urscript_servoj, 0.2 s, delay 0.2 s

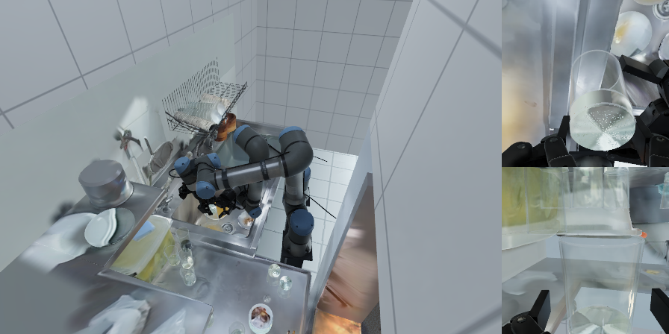R joints -49 -134 -128 82 115 179, 459 183 557, 41 91 0, -91 41 -1, 88. L joints -76 -97 -95 -97 95 12, 454 182 595, -34 0 -94, -1 -100 0, 55. Camera 145 985 1604, 10 -75 -66, -99 -13 0
servoj([-0.8589, -2.3303, -2.2415, 1.4258, 2.0092, 3.1178]) # right
rq_move(0) # right
servoj([-1.3313, -1.6949, -1.6622, -1.6912, 1.6582, 0.2128]) # left
rq_move(95) # left

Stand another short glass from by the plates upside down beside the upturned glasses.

servoj([-0.8832, -2.2770, -2.2799, 1.4103, 2.0335, 3.1176]) # right
servoj([-1.3136, -1.7005, -1.6259, -1.7199, 1.6648, 0.2300]) # left
rq_move(212) # left
